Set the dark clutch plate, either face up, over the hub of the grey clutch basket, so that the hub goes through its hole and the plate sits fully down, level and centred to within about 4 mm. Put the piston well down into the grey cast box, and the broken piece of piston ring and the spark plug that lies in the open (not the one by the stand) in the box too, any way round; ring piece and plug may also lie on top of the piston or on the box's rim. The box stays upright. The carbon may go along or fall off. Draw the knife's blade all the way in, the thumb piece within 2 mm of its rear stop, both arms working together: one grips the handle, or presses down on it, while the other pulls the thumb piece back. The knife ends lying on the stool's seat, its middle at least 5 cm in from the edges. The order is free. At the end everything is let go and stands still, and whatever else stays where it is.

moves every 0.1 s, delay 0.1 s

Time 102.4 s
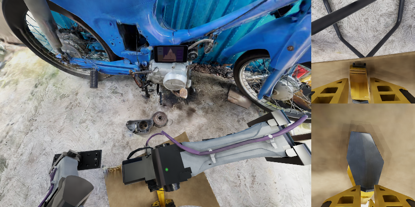C565 R507634232503593464596507528010 L510636217500595532402506482019

R500502501 L500501496
R500502501 L500500496
R500502501 L500501496
R499490502499500502500 L500500496498500499490
R499479504498500505500 L501501496498500498490
R497471514497500507506 L501501496498500497518
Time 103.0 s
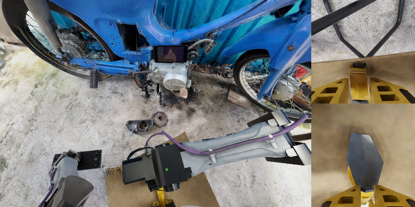C565 R507633232503593464596507528010 L510636217500595532402506482019

R497465523497500508506 L501501496498500497518
R497465534498499509518 L501494496497501494515
R498466538498497509515 L495490498497500495500
R500470535498496509508 L495486498497500494500
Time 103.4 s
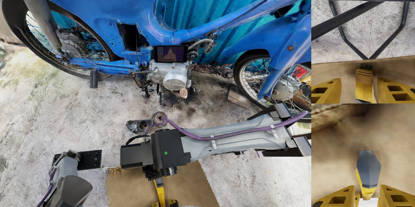C565 R504629241499593464597510524026 L511635216504595531402510482035

R501473533499495508515 L495480499497500493500
R502475528499494508515 L496475502497500492500
R502476524499494508507 L498472506499500492500
R502479520499494507500 L498470511501500492500
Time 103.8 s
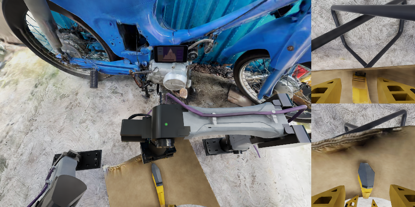C565 R502624253496593464596513523044 L511635212507597524402512482035

R503482513498495506500 L499470517503499492500
R503485505498495505500 L499466520504498491500
R503488500498496504500 L499463523505498490500
R502489497498496504500 L499460526506498490500
